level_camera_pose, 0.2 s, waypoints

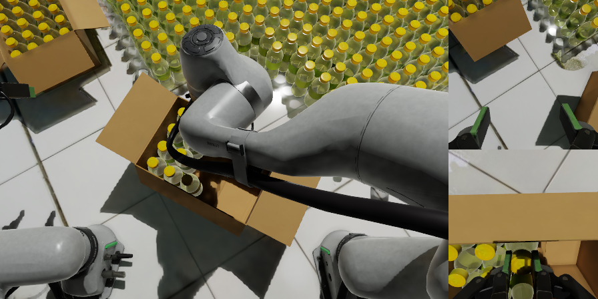R -46 723 282, 0 100 -4, 89 -2 -46, 30. L -486 555 297, 3 90 44, 100 -4 1, 90. Camera 925, -3 96 28, 100 3 0
R489681321500600496589498454030 L378639324503590544600496501090

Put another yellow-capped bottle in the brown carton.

R489687321500600499589500454000
